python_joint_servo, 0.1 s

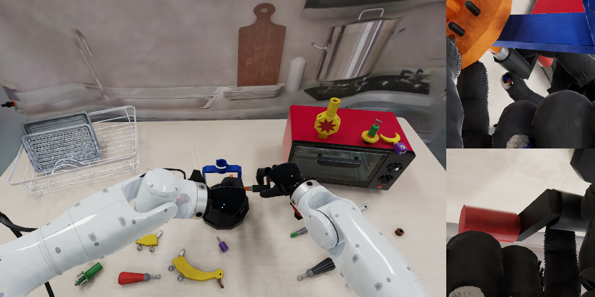R joints -84 -64 67 -91 -63 -4 7, 501 -100 102, 6 71 -71, -100 3 -5, 15, tips 1 -142 190, 5 -167 184, -4 -127 90, 6 -125 86, 10 -127 69. L joints 48 -56 -22 -90 133 -20 27, 462 -19 117, 64 1 -77, 1 -100 -1, 7, tips -14 152 185, -13 158 174, -11 134 94, -1 132 79, 10 126 67. Camera 95 -10 697, 69 2 -72, 0 -100 -3
right.servo_j([-1.474, -1.122, 1.173, -1.593, -1.104, -0.068, 0.117])
right.gripper.move(0.015)
right.move_thumb(0.001, -0.142, 0.190)
right.move_index(0.005, -0.167, 0.184)
right.move_middle(-0.004, -0.127, 0.090)
right.move_ring(0.006, -0.125, 0.086)
right.move_little(0.010, -0.127, 0.069)
left.servo_j([0.842, -0.982, -0.377, -1.572, 2.316, -0.358, 0.477])
left.gripper.move(0.007)
left.move_thumb(-0.014, 0.152, 0.185)
left.move_index(-0.013, 0.158, 0.174)
left.move_middle(-0.011, 0.134, 0.094)
left.move_ring(-0.001, 0.132, 0.079)
left.move_little(0.010, 0.126, 0.067)

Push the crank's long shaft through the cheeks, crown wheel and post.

right.servo_j([-1.469, -1.133, 1.161, -1.592, -1.114, -0.059, 0.120])
right.gripper.move(0.000)
right.move_index(0.005, -0.168, 0.184)
left.gripper.move(0.000)
left.move_index(-0.013, 0.159, 0.175)
